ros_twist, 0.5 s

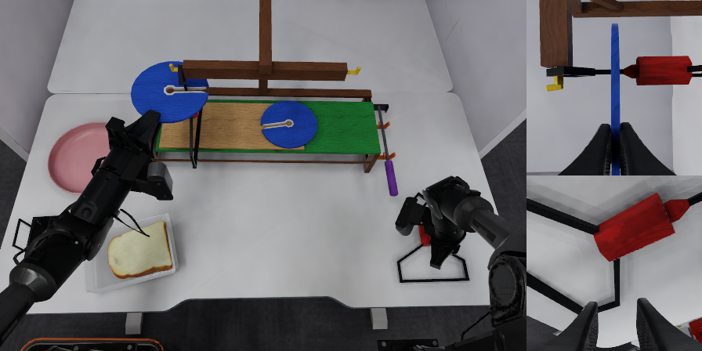R 240 -421 60, -13 -41 -90, 86 -50 10, 26. L 382 180 331, 93 -37 -1, 0 1 -100, 5. Camera 13 6 849, 45 -2 -89, -1 -100 2

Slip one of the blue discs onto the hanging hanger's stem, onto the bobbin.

right_twist: {linear: {x: 0.000, y: 0.000, z: 0.000}, angular: {x: 0.00, y: 0.00, z: 0.00}}
right_gripper: {position: 0.026}
left_twist: {linear: {x: 0.001, y: -0.041, z: 0.000}, angular: {x: 0.00, y: 0.00, z: 0.00}}
left_gripper: {position: 0.000}
